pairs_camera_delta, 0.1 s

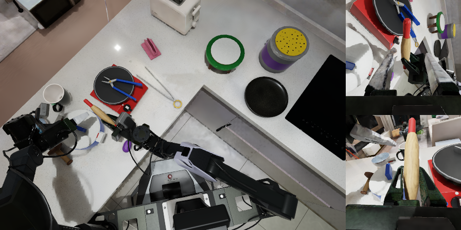R -254 16 792, -87 -46 14, 47 -74 48, 24. L -320 7 728, 51 -51 69, 69 -24 -69, 52. Camera 933, 0 -23 -97

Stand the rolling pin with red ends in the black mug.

R: position x=+1 y=-1 z=+1 rotation rx=+0.1 ry=-0.1 rz=+0.2 grip=-24 | L: position x=+0 y=+0 z=+0 grip=-1
